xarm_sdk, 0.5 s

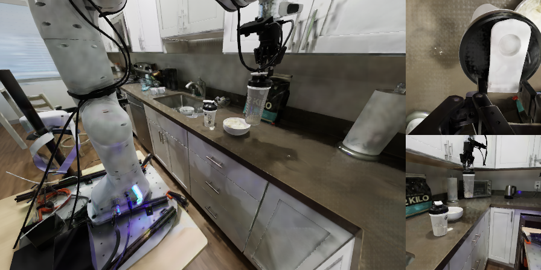R 578 -188 560, 17 -6 -98, 31 95 0, 39. Camera -26 -493 628, 56 65 -51, 76 -65 1
arm.set_servo_cartesian([578.4, -188.2, 560.1, -179.7, 10.3, 162.3])
arm.set_gripper_position(381)

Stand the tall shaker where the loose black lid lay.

arm.set_servo_cartesian([586.5, -115.6, 575.4, -180.0, 9.9, 160.8])
arm.set_gripper_position(2)
